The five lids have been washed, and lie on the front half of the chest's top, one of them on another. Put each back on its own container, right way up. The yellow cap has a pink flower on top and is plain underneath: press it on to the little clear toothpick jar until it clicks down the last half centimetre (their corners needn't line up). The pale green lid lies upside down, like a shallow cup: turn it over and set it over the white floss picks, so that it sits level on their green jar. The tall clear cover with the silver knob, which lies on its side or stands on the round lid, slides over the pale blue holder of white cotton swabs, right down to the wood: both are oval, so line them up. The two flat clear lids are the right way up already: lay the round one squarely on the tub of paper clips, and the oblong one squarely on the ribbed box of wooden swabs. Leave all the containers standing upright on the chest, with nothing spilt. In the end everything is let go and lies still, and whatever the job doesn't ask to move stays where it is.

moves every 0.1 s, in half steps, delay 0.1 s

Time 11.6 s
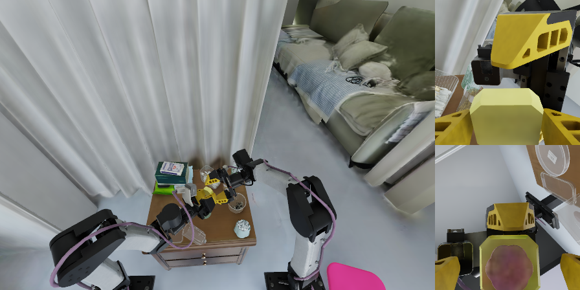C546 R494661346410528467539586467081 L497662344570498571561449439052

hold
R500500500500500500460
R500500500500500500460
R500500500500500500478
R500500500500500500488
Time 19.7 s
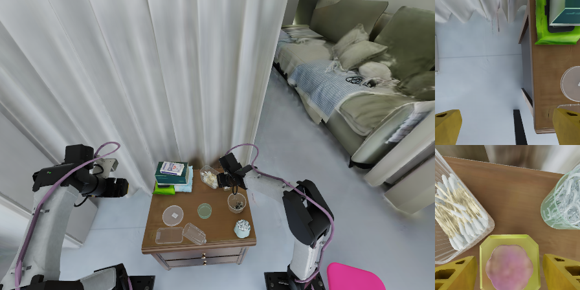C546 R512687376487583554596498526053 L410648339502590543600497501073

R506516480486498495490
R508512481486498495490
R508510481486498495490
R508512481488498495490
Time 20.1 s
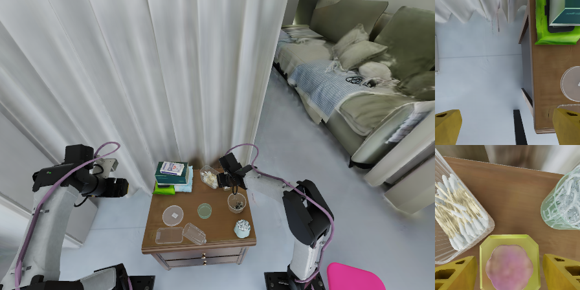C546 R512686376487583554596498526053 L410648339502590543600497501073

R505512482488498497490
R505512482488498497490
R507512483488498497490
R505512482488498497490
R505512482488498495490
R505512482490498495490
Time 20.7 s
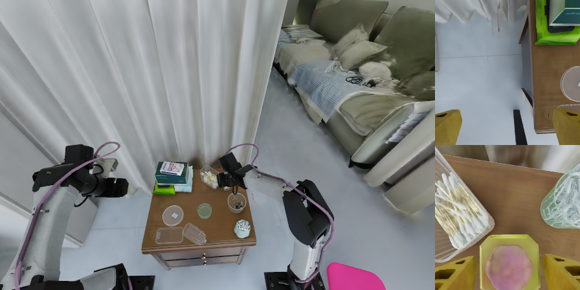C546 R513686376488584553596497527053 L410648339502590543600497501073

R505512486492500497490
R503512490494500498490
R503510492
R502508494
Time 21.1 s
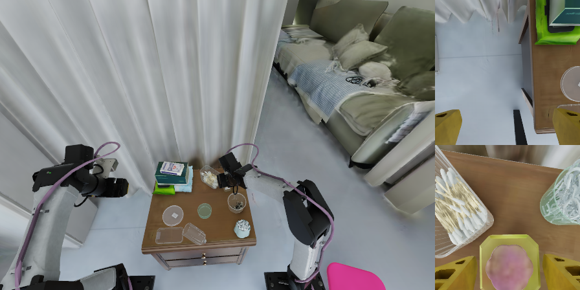C546 R513687375488585552596497527053 L410648339502590543600497501073

R502508494
R502508494
R500508496
R502508496
R502508496
R502508496
R500508496
R502508496
R502508496
R502508496
R502506496
R502508496
R502508496
R500524496
R500540496
R502540496
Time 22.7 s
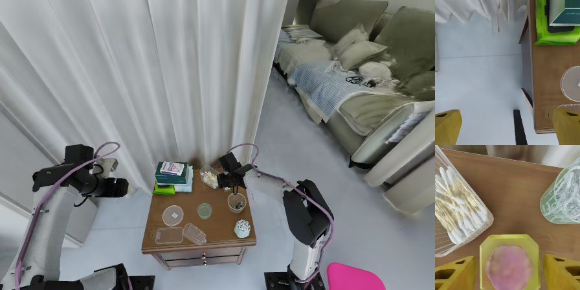C546 R513687375488585552596497527053 L410648339502590543600497501073

R502536496
R500500500
hold
hold
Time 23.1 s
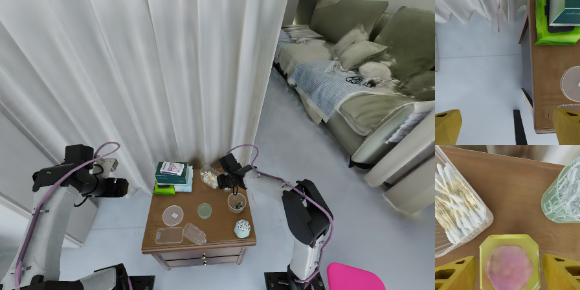C546 R513688375488585551596497527053 L410648339502590543600497501073

hold
hold
R502500500502500500524
R500500500502500500524
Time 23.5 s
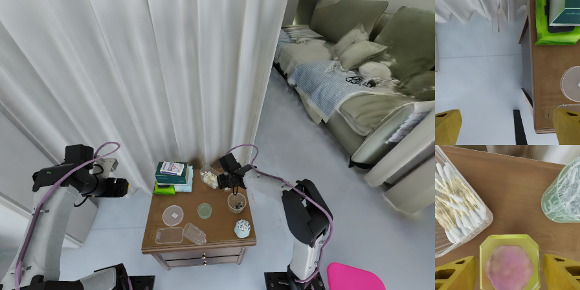C546 R513688374489586550596497527056 L410648339502590543600497501073

R500496504504500502517
R488462529517502509500
R481444541525502514500
R479446538525502512500
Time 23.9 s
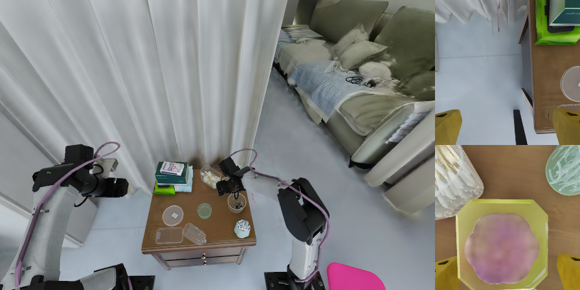C546 R516695369493591541596495528076 L410648339502590543600497501073

R481424535523502512500
R486404529519502510500
R478372500515502507500
R471356466510502505500
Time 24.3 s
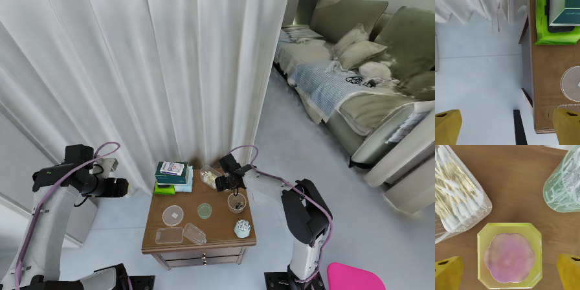C546 R513687373489587548596497528076 L410648339502590543600497501073

R455384412514486505500
R440418377519472508500
R437466359527458512500
R432494366535450519500
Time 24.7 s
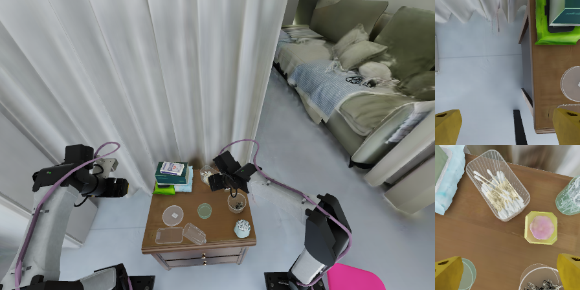C546 R504668359478581554593500538076 L410648339502590543600497501073

R425506384540446527506
R410500393545444534506
R400498396547444542506
R394502393546444548500
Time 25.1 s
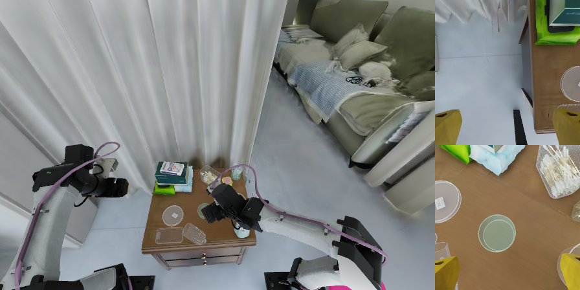C546 R496674334456571554578500563082 L410648339502590543600497501073

R403512406540452549500
R408516418536458549500
R426512450529472542500
R442514471521480534500
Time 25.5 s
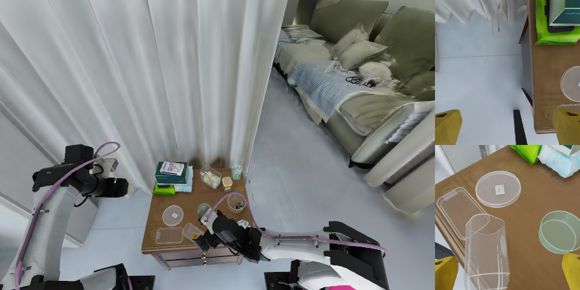C546 R486684317432555549558500581084 L410648339502590543600497501073

R460492493516490527500
R472476500512494523500
R478474498509496519500
R486486495505496510500
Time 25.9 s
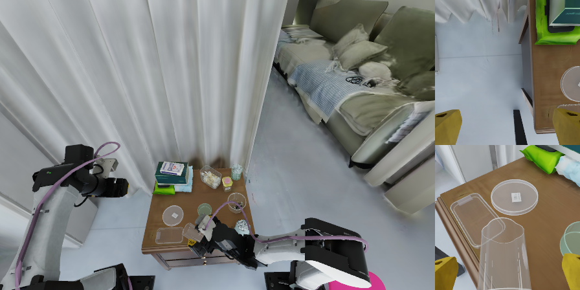C546 R481685315425545549555500584084 L410648339502590543600497501073

R493496493504496506500
R494502494
R496506494
R498506496
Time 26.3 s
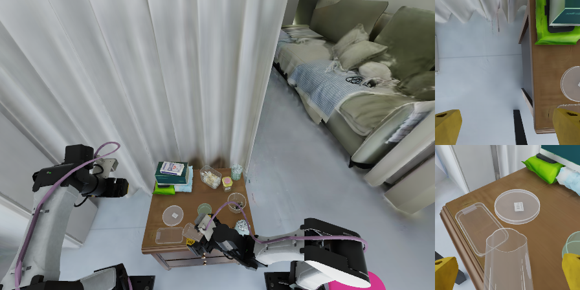C546 R480684315423542549554501584084 L410648339502590543600497501073

hold
hold
hold
hold
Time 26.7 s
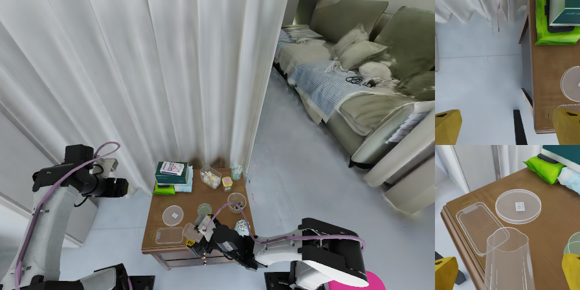C546 R480684315423541549553500585084 L410648339502590543600497501073

hold
R500510498
R500520498
R500538498
R498548498500500498500
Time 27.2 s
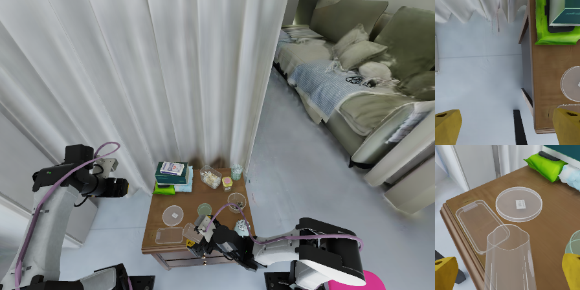C546 R480686314423542548553500585084 L410648339502590543600497501073

R496548500
R494542500
R492526501504500506500
R492514501503500508500
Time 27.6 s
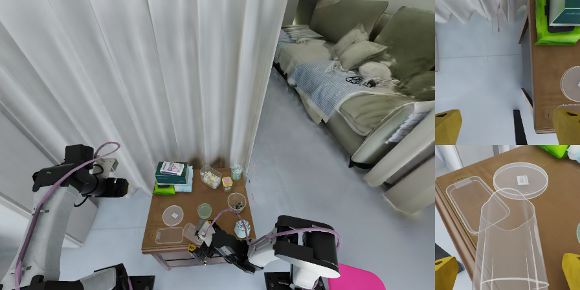C546 R481697313425546547553499585084 L410648339502590543600497501073

R492496503503500508500
R492490503503500508500
R496490504
R498494504
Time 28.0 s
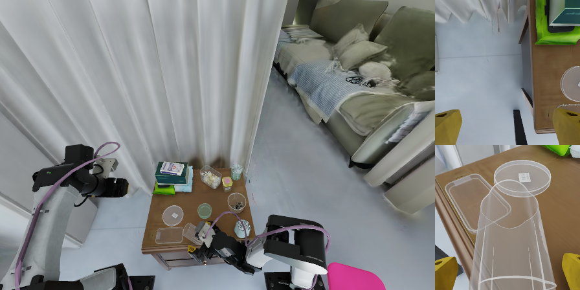C546 R480698313423543547552499585084 L410648339502590543600497501073

hold
hold
hold
hold
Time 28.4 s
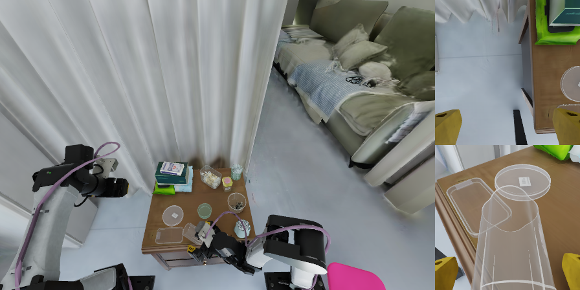C546 R480698313423542548552499585084 L410648339502590543600497501073

R502502502500502500461
R500502500500500500461
R500500500500500500479
R500500502500500500487
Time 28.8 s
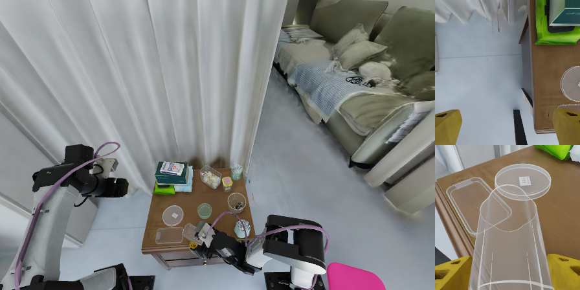C546 R480698313423542548552499585059 L410648339502590543600497501073

R500500500500500500487
R500500500500500500487
R506482500498500494490
R514466501499502488490
R540436505497502468490
R559412509496504452490
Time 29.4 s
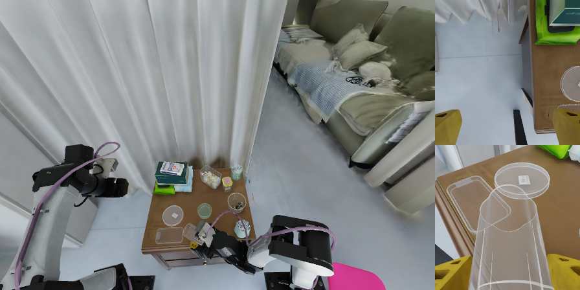C546 R481696313424545547552498585059 L410648339502590543600497501073

R585406515490504429490
R613428513483504410490
R646466506471502387490
R671474500464500375490
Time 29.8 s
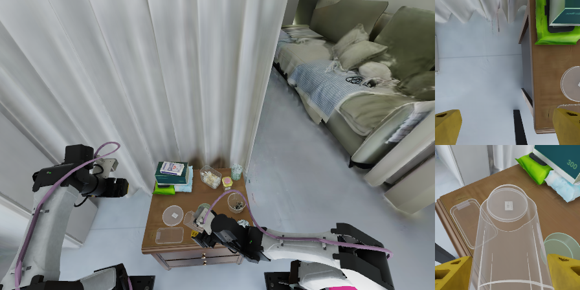C546 R485675317433556548553490584059 L410648339502590543600497501073

R687456495454496374490
R695438489446494377490
R706452482434492376490
R717470471422488375490
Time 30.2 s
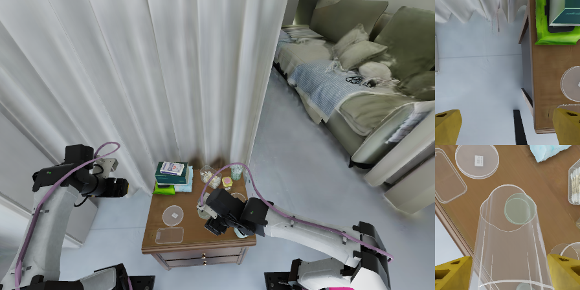C546 R500665323464584541548479585059 L410648339502590543600497501073

R708502460417488389490
R690522451415486405490
R641538441433488432490
R591538443453488458490
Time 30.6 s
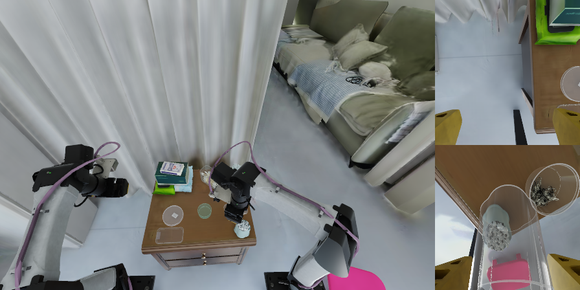C546 R524666326508599510540487591059 L410648339502590543600497501073

R550516454472490478490
R533504463481494486490
R524494470485496491490
R524492472487498491490
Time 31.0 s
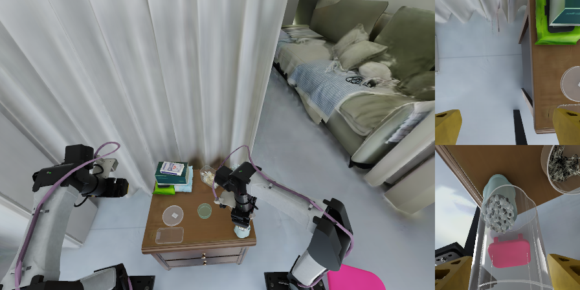C546 R529670323517599500535494593059 L410648339502590543600497501073

R524492472487498489490
R526492474487500489490
R524494476489500491490
R520494479491500493490
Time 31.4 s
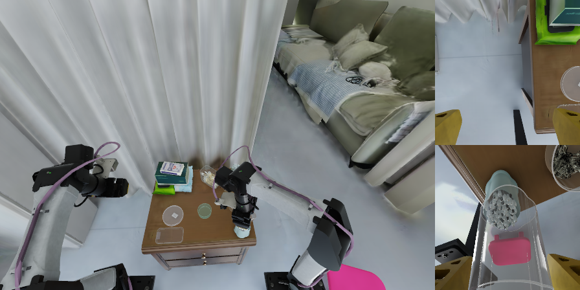C546 R530670321519598498534495594059 L410648339502590543600497501073

R513496485494500494490
R509496493
R504496496
hold
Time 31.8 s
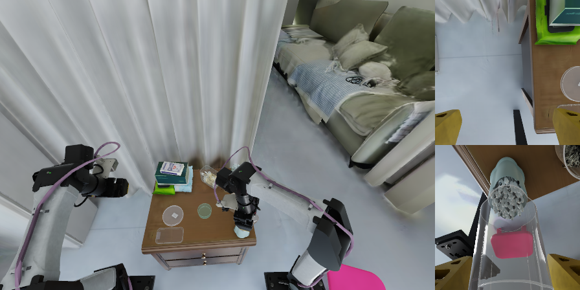C546 R532670319522597494534498594059 L410648339502590543600497501073

hold
hold
hold
R500498504
R500498504
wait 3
R502506502
R506514500500498502490
R506522500
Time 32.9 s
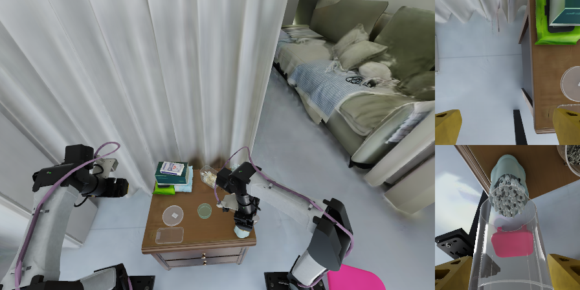C546 R533670319522597494534498594059 L410648339502590543600497501073

R506526500
R504524504
R502524504
R502520504
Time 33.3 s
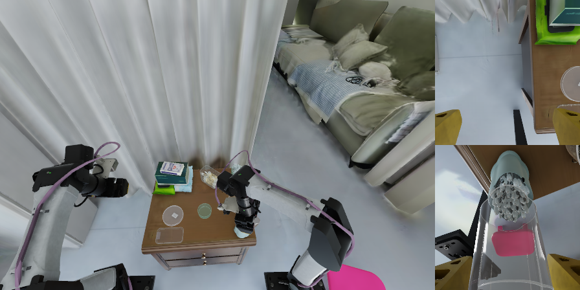C546 R534674318523597493534499594059 L410648339502590543600497501073

R500516504
R500508506
R500504506
R500502504
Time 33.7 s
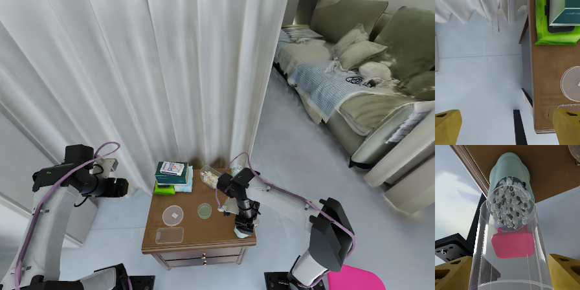C546 R534676318523597493534499594059 L410648339502590543600497501073

hold
hold
hold
hold
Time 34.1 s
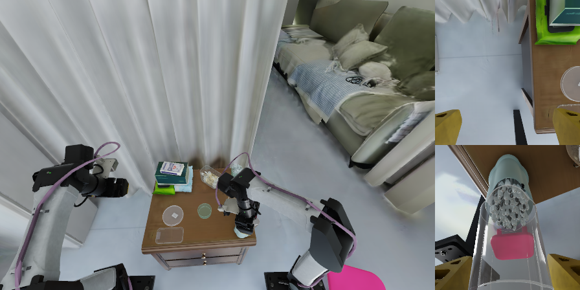C546 R534676318522597494533498594059 L410648339502590543600497501073

R498502502
R494502504
R492502503
R490504503
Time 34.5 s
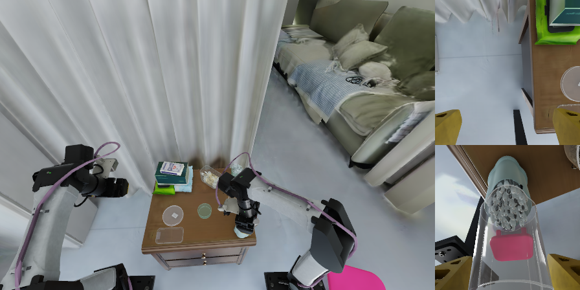C546 R534676319521598495533498594059 L410648339502590543600497501073

R490506505
R488508505
R488512505497500492490
R486514505493500483490
R486514505490502475490
R488510503488502471490
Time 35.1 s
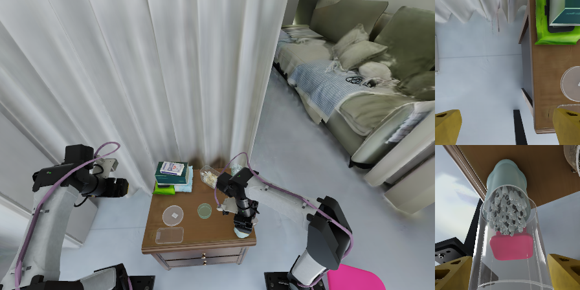C546 R532678320523597493533499594059 L410648339502590543600497501073

R492506499490502469490
R496506498490502469490
R500502494492502475490
R505500492495502482490
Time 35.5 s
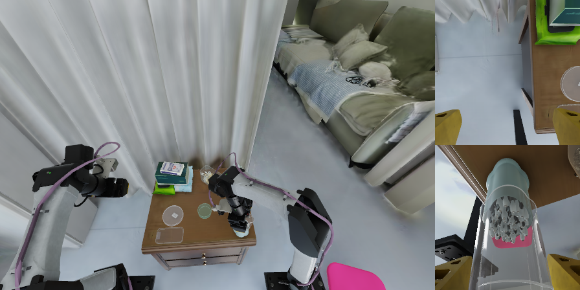C546 R530679321534594489532499595059 L410648339502590543600497501073

R507498493497502488490
R504496494497502490490
R502498494497500490490
R502498494497500490490
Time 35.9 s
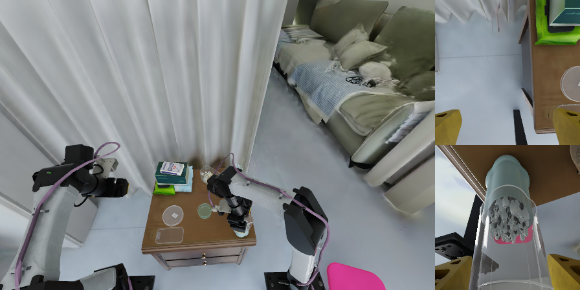C546 R531679321536593488533499594059 L410648339502590543600497501073

R502500494497500492490
R502502496498500494490
hold
hold
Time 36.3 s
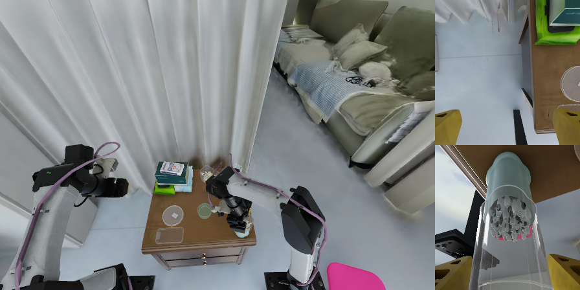C546 R531679320539591487533499594059 L410648339502590543600497501073

hold
R500512500
R498524500
R498542500
R498558502
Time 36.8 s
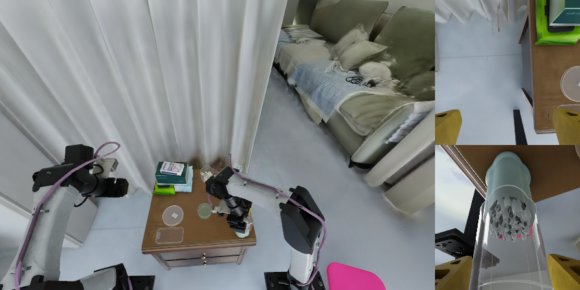C546 R531680320540591487533499594059 L410648339502590543600497501073

R498564502
R494564506
R491552507
R491544507504500506490
